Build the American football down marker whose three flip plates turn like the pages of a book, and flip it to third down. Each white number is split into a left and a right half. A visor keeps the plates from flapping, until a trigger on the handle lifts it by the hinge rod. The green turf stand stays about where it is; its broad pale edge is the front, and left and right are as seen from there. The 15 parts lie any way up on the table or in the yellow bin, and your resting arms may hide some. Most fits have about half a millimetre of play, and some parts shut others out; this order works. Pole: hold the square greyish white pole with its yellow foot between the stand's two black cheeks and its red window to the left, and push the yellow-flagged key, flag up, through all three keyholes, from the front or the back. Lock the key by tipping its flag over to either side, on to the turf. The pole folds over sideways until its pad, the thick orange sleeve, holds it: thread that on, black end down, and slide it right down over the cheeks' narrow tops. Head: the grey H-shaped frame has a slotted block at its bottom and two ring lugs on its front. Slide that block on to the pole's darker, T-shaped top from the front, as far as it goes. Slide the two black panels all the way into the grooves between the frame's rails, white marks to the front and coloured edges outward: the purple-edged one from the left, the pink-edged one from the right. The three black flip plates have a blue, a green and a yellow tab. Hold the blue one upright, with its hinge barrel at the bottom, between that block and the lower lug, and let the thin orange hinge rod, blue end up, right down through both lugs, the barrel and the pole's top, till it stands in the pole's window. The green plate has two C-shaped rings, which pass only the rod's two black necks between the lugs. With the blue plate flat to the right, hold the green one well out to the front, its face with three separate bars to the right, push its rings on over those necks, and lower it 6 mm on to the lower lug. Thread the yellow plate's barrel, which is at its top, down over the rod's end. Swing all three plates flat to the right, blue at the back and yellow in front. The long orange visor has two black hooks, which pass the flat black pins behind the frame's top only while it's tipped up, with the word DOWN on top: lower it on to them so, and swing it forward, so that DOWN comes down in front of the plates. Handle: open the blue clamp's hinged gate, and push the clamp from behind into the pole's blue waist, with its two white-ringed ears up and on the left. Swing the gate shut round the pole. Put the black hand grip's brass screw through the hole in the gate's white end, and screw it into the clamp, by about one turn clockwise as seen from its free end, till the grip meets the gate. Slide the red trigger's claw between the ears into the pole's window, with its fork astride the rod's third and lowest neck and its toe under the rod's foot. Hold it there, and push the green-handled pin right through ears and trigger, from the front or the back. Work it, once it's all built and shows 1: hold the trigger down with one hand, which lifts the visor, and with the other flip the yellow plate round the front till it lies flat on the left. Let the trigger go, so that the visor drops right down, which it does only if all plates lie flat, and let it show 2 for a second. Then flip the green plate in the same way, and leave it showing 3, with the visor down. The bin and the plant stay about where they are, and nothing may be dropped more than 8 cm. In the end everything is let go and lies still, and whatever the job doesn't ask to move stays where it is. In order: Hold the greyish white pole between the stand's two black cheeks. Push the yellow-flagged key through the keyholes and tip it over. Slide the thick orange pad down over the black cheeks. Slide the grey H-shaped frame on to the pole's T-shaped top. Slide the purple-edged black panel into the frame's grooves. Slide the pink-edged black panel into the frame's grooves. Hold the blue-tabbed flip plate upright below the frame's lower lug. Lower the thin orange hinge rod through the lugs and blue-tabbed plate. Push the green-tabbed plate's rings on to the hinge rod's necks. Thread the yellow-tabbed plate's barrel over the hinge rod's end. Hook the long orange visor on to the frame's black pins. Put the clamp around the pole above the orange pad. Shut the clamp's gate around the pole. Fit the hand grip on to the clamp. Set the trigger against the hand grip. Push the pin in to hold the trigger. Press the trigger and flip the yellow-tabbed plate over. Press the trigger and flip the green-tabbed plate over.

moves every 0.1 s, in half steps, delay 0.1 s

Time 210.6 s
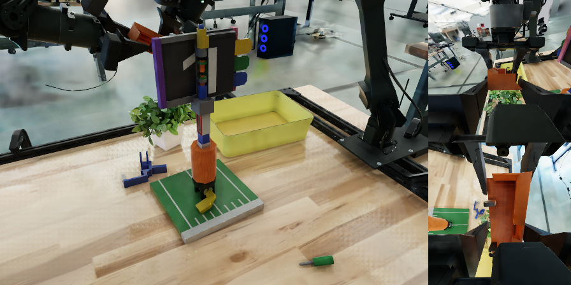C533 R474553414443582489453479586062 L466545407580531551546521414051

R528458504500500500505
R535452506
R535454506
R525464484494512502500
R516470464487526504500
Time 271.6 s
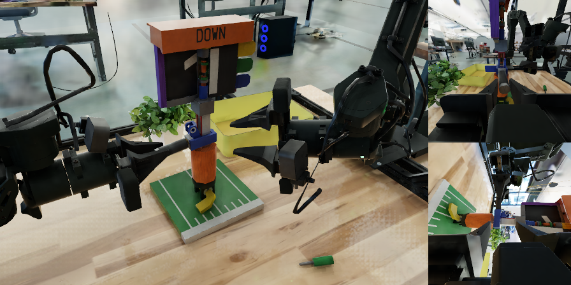C533 R508570357406517528484402508044 L481575357587502550550500413019

hold
hold
hold
hold
L500496500523500516490
L502496499547500532490
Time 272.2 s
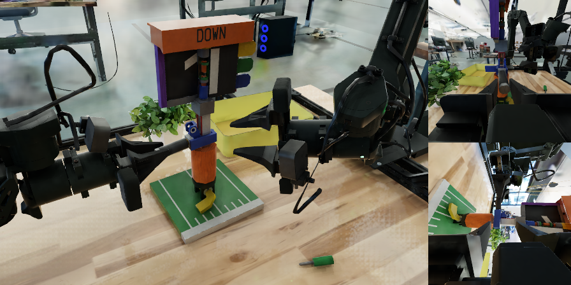C533 R508570357406517528484402508044 L481575358586503550550504414018

L502498499565500545490
L502498499568500547490
L501500498570500546490
L501502498572500546490
L501502498574500545490
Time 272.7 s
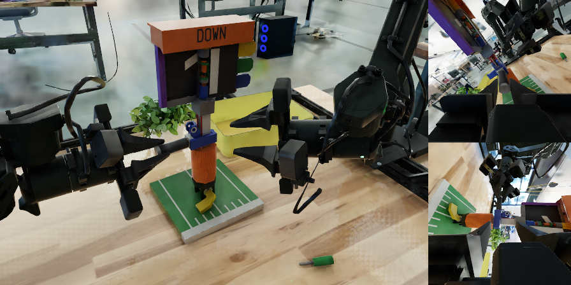C533 R508570357406517528484402508044 L481575357586507551533569436018

L502502499574500545490
L502502499566500541490
L502502499558500535490
L501502498551500531490
L502504499548500530490
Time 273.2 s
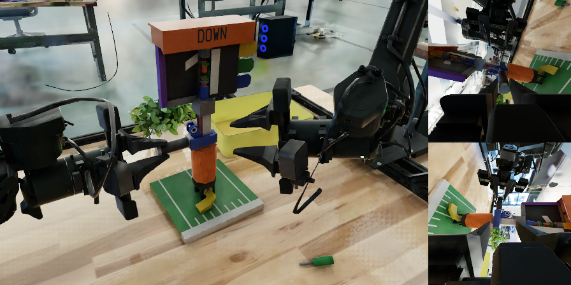C533 R508570357406517528484402508044 L482576357585506553505598480018

L501504498548502530490
L501504498551502531490
L499504498549500531490
L499504498548500530490
L500504500548500530490
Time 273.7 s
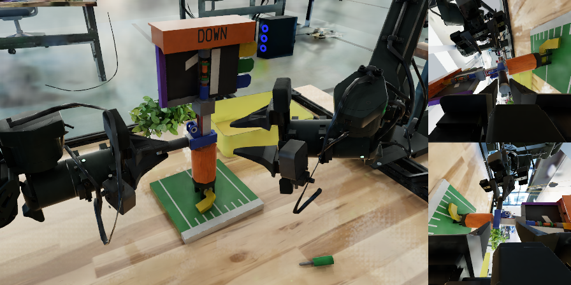C533 R508570357406517528484402508044 L482576357584505554480595523018

L499506498549500531490
L500500500500500500490
L500500500500500500490
hold
L500502500510500507490
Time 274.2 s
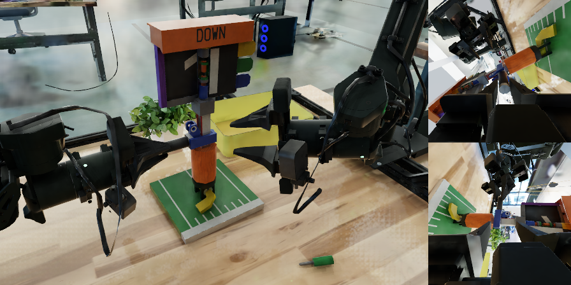C533 R508570357406517528484402508044 L482577357584504554468584543018

hold
hold
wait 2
R498508473487498500500 L499500498500500500520
R499516448473494500500 L500500500500500500520
R506526413453490495500 L483502491500500500517
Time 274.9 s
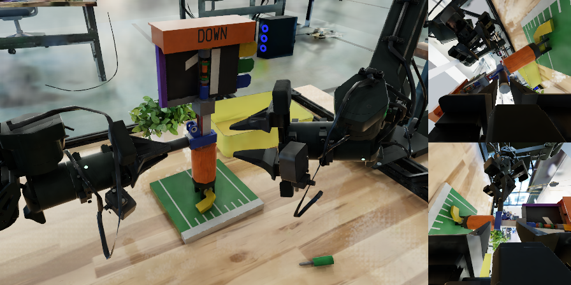C533 R508571352405520525484403516044 L482577357584504554469585543034

R510534393441490490500 L467502480
R522542383433494484500 L462502476
R531546385432498480500 L466500477
R544548389433506476500 L480500487
R555550396434512474500 L493500496
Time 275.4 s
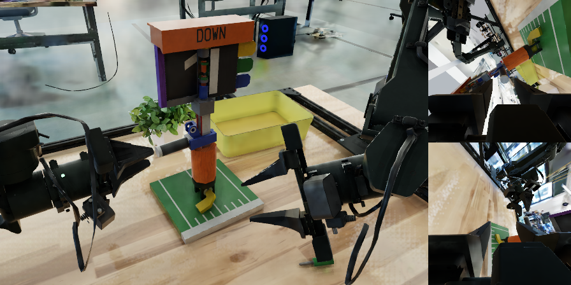C533 R513581327408538507473424559044 L475577353584504553469585543037

R568550405435520469500
R576552411438526466500
R586552425442534465500
R593550435446542466500
R596542451455546467496
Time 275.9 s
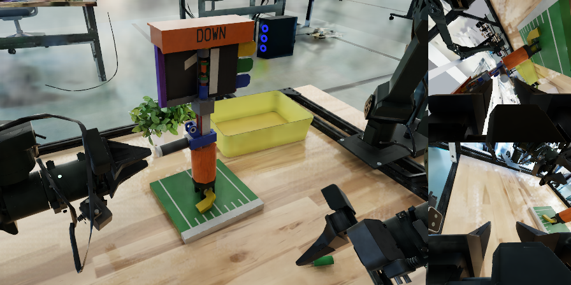C533 R532594305422563499478474594044 L475577353584504553469585543037

R598538463460550472500
R573528480473540481500
R553518489481530487500
R524508495492514494500
R508502498
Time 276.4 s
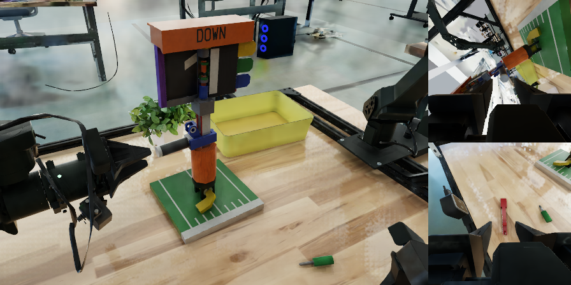C533 R550601299435576505509501600040 L474577353584504554469585543037

hold
hold
hold
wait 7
R488518503
R474536505499498498500
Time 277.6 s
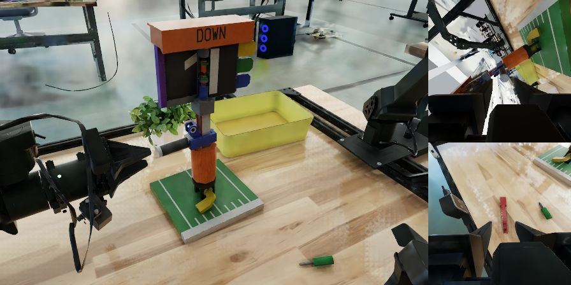C533 R550602298435576505510502599040 L474577353584504554469585543037

R465544508
R469544507501498496500
R482526503
R494508502
hold
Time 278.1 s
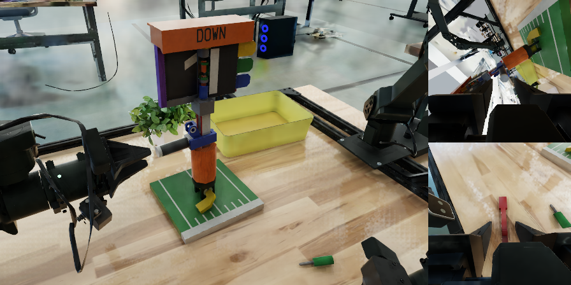C533 R544610300437577505509502600040 L474577353584504554469585543037

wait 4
R498502501
R494504500
R492506500
R494506500
R498506501
R498506499498500501500
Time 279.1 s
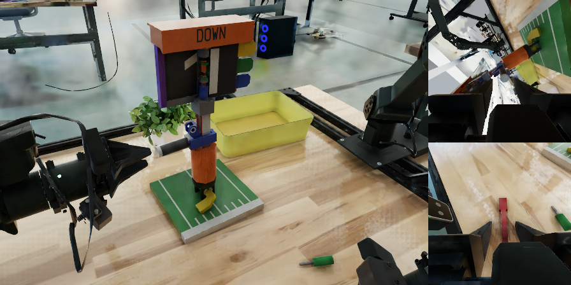C533 R543611300437577505509502600040 L474577353584504554469585543037

R498508499
R498508501
R501508502
R501508502
R500506500
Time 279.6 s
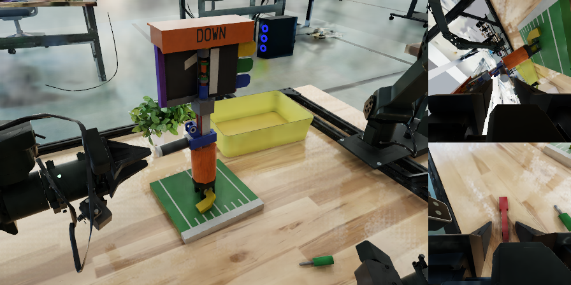C533 R542612300437577504509503600040 L474577353584504554469585543037

hold
hold
hold
hold
R500500500500500500460
R500500500500500500460
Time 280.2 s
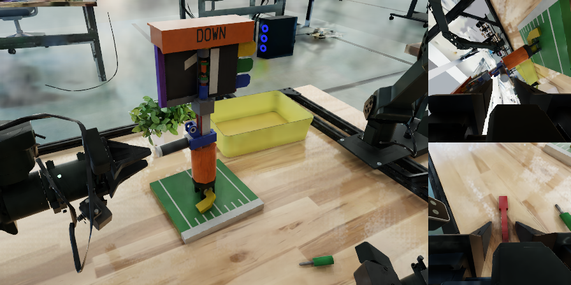C533 R542613300437577504509502600027 L474577353584504554469585543037

R500500500500500500473
R500500500500500500491
R500498500500500500491
R500500500500500500491
R500476500 L509504487492508500500
R498452501 L517508472484518501500
R474434505493504506491 L536512454470532505500
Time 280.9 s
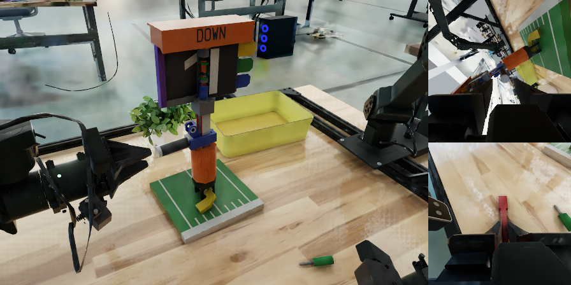C533 R542609300437577504509503600009 L476578350587507549470587539037

R453432512489506514491 L552510443460540507500
R424438524488512522491 L557500431451542510500
R410440535490514528491 L552492428448540513500
R405442547493516531491 L537484427448538515500
R408442554497518532491 L525476428453534516500
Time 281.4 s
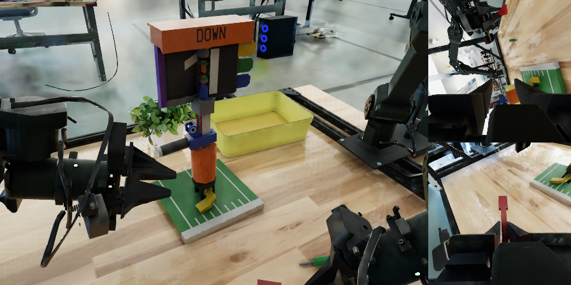C533 R526594305425566504516513598009 L487578336595526515472595514037

R416444560501520531491 L513478444464524513500
R420444567503520530491 L505480459474516510500
R440456557503516524491 L501490481487508504500
R457466544504514520491 L500496494
R481484522503508510491
